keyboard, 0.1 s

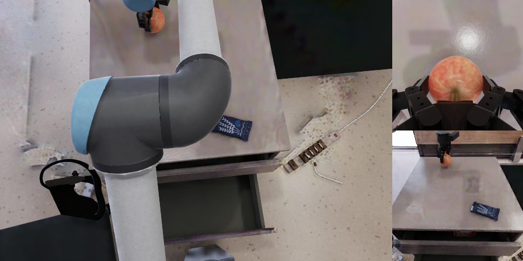R -139 832 642, 0 100 -1, -26 -1 -96, 76. Camera 889, 0 95 31, 100 0 0

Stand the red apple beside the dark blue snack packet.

> x40
